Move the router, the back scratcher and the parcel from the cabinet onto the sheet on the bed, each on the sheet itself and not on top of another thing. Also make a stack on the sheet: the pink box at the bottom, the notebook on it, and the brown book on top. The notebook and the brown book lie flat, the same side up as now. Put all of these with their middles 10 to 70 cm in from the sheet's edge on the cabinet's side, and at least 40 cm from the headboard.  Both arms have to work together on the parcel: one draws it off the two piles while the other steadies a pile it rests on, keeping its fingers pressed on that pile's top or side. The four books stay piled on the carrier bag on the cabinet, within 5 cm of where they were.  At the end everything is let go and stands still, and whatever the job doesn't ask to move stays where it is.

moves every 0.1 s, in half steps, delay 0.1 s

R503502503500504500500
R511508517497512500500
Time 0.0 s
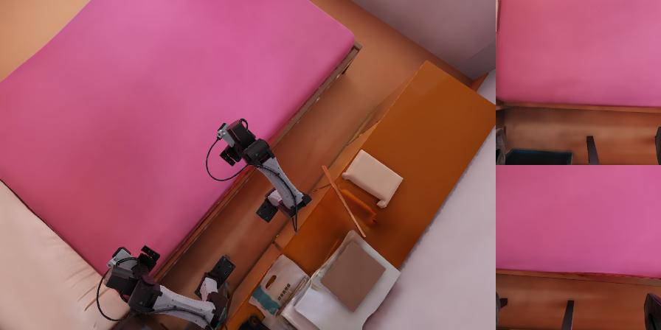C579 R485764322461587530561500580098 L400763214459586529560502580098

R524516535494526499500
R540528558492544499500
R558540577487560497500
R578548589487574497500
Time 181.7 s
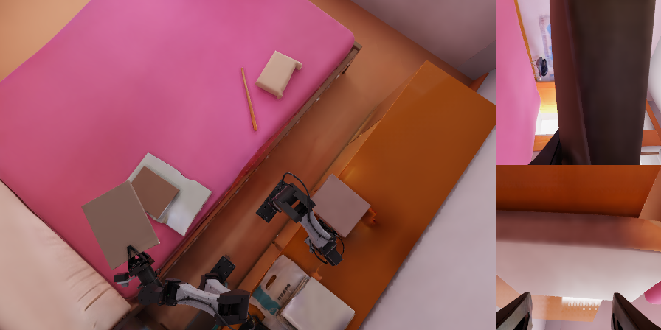C579 R589827241539584537427504568055 L390766225446496584501400496021

R456526456498520517500
R448528452500524518500
R437532448499526521500
R428534448501528523500
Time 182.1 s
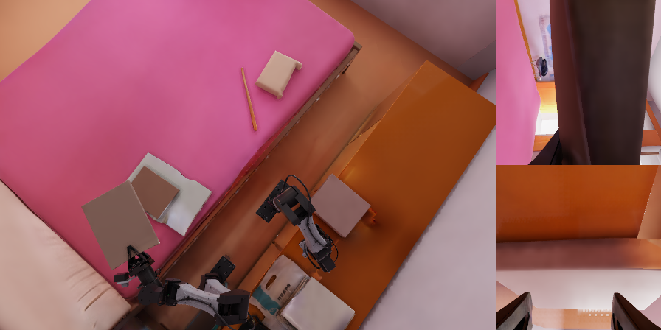C579 R584829235539586532435501576055 L390766225446496584501400496021

R418534448503530526500
R408536451504532527500
R399536456506534529500
R390536461509536529500
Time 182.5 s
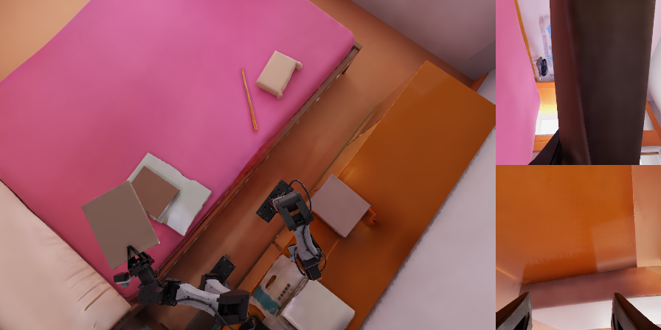C579 R572833225536589526450495587055 L390766225446496584501400496021

R382538470511538530500
R374538479515540531500
R366538491517540533500
R362536505521540532500
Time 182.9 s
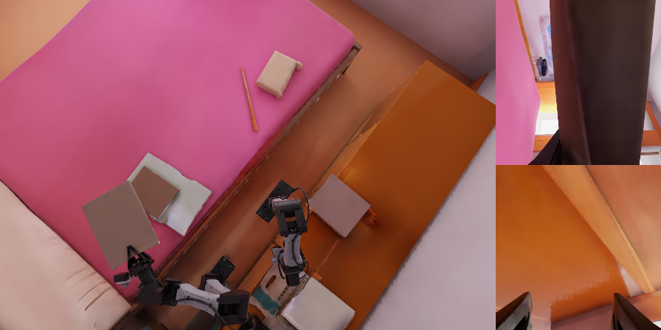C579 R552838218531592522477485596055 L390766225446496584501400496021

R358534519523542531500
R357532535527542530500
R359530549530542527500
R363530566534542526500
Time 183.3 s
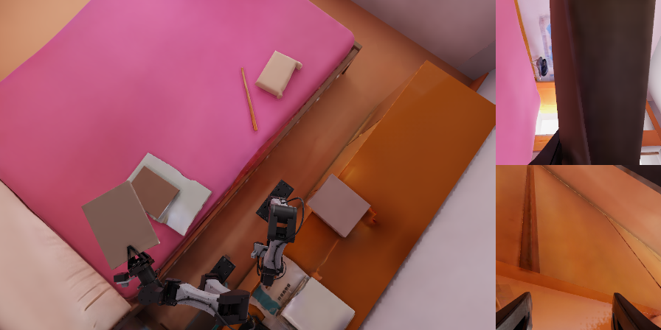C579 R533842219527594522503476597055 L390766225446496584501400496021

R368528585536542522500
R377524602539544519500
R386520617543544514500
R402518630546542512500
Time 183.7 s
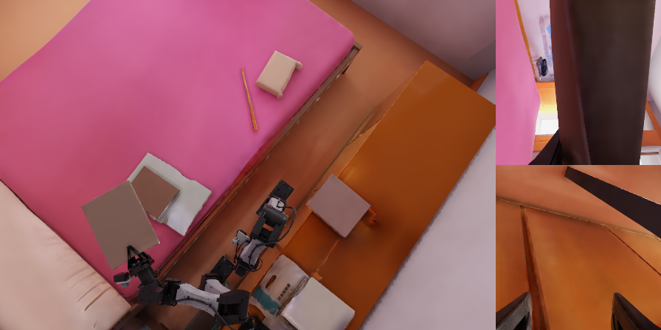C579 R512847229526593527533465588055 L390766225446496584501400496021

R417514641546542506500
R436510652548540502500
R450506660549540496500
R470502665546540490500
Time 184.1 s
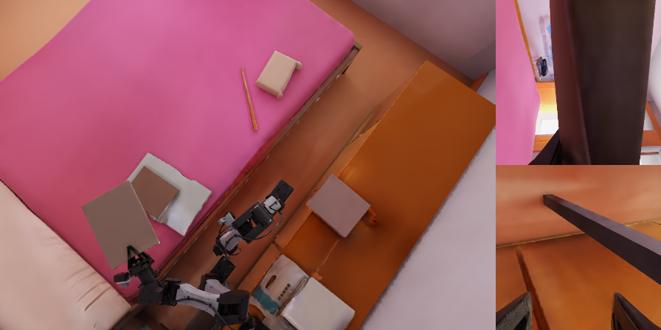C579 R497850248533588534558453567055 L390766225446496584501400496021

R490500667545538486500
R510496666544538482500
R530492662542536476500
R546488656538536471500
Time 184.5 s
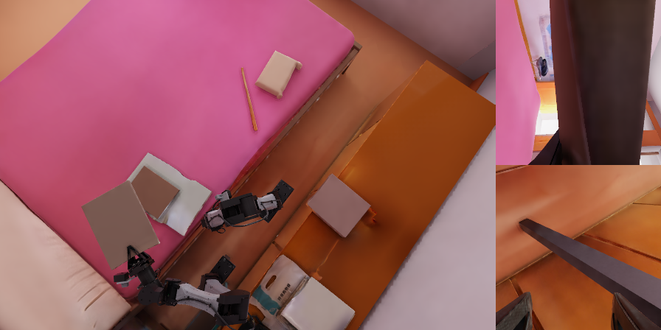C579 R493852271548580536571441539055 L390766225446496584501400496021

R562486648534534466500
R579482640532532463500
R593480628527530460500
R604478617523530458500
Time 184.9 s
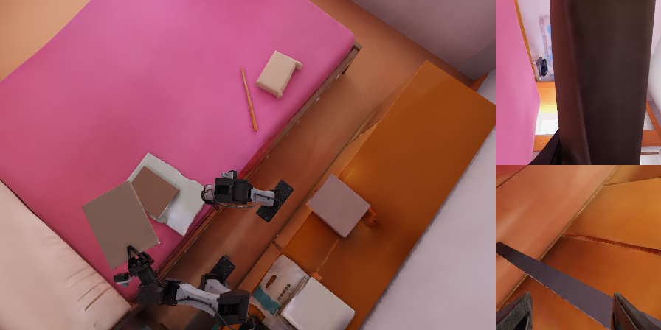C579 R502852295567568529569428507055 L390766225446496584501400496021

R612476602517530458500
R619474588513528456500
R624472574507526455500
R628472561502524455500
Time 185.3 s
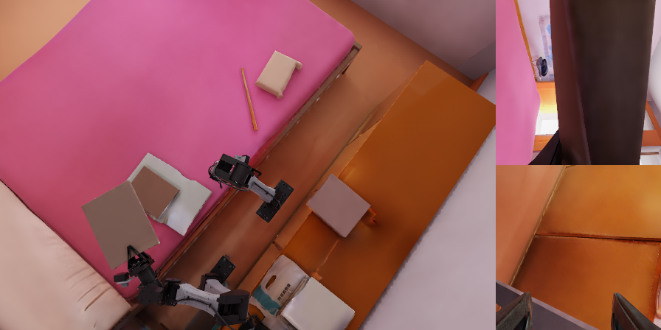C579 R516852308580557516559420489055 L390766225446496584501400496021

R629472547496524457500
R629470534493522460500
R629470521488520461500
R624470509485520463500
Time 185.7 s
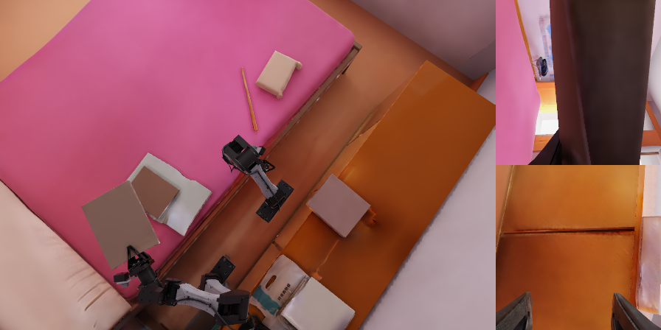C579 R534851315589545496544413477055 L390766225446496584501400496021

R621472499481518464500
R613474490479516468500
R608474483477514469500
R600474477476514473500
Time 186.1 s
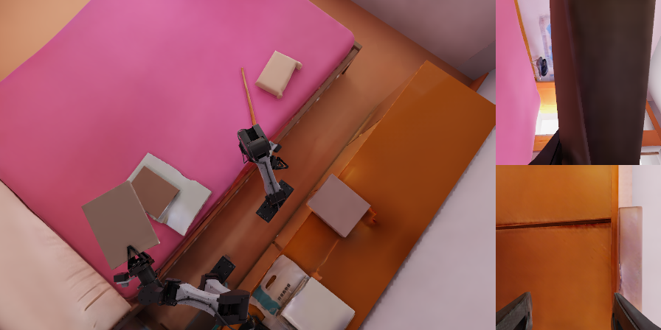C579 R552850315591534477529408475055 L390766225446496584501400496021

R595474471474512478500
R587476467473512480500
R579478464473510483500
R572480461472508484500
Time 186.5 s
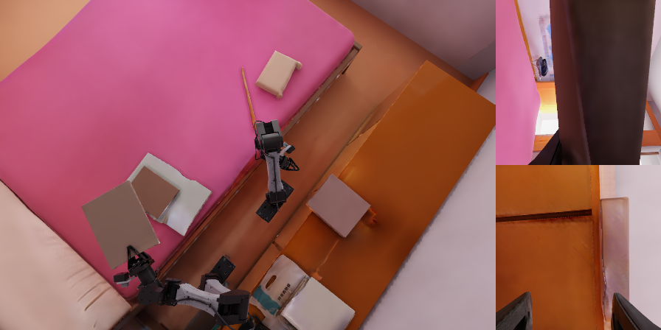C579 R566849311588526461518404477055 L390766225446496584501400496021

R563480461471506487500
R558480463473506489500
R550482464474504493500
R544482466475502495500
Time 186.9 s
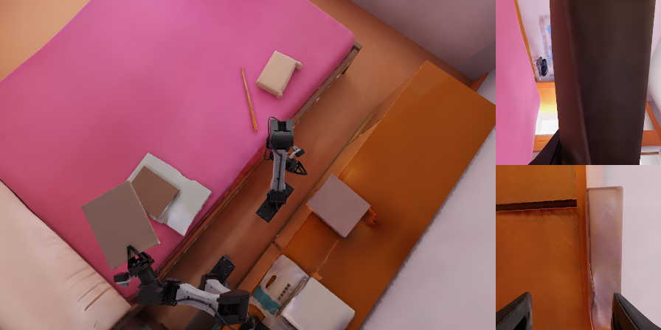C579 R575849305584519450512402483055 L390766225446496584501400496021

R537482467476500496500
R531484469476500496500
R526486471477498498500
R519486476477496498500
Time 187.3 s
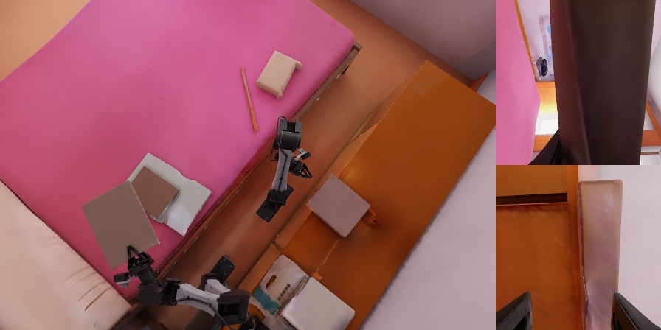C579 R581848300581516443510401486055 L390766225446496584501400496021

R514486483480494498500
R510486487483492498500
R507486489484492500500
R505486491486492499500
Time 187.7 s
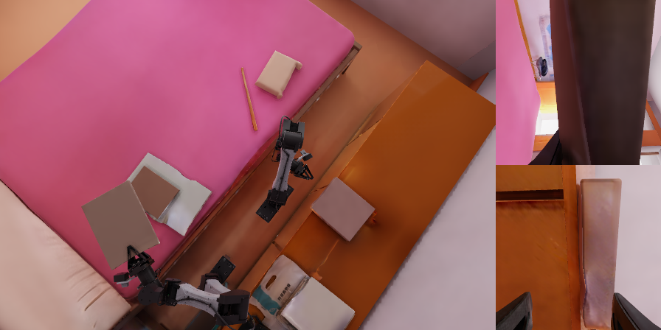C579 R582848299581514443509401488055 L390766225446496584501400496021

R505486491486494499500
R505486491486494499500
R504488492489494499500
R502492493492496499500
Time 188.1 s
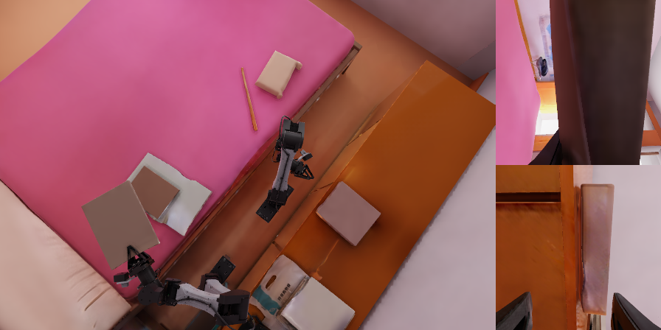C579 R582847299582512444509401492055 L390766225446496584501400496021

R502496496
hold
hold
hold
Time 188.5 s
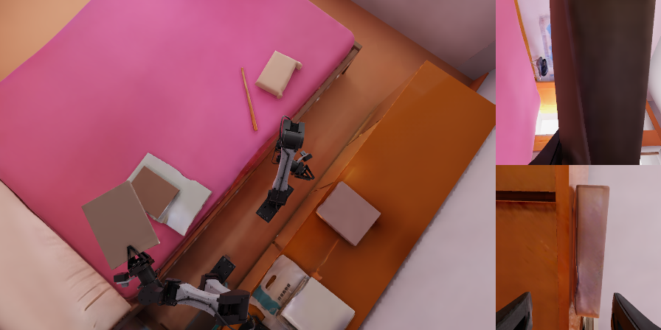C579 R583847298583510445509401495055 L390766225446496584501400496021

hold
R503498500503506500500
R508496504506510501500
R521486506514522501500
R532478510521532501500
R543466511528542500500
